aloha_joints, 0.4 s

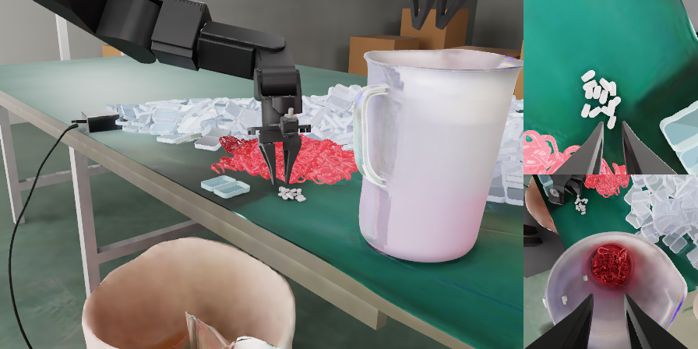R joints -105 59 109 -84 -92 47 68, 451 -318 299, 9 24 -97, 94 -34 0, 32. L joints 58 -2 -77 53 32 -67 -47, 423 -69 23, -13 -23 -96, -87 50 0, 19. Camera -161 -726 337, 60 73 -33, 77 -63 1
[1.017, -0.034, -1.349, 0.931, 0.562, -1.166, -0.823, 0.19, -1.830, 1.037, 1.903, -1.468, -1.612, 0.818, 1.182, 0.32]

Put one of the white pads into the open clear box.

[1.010, -0.024, -1.356, 0.904, 0.510, -1.165, -0.768, 0.20, -1.830, 1.037, 1.903, -1.468, -1.612, 0.818, 1.182, 0.34]
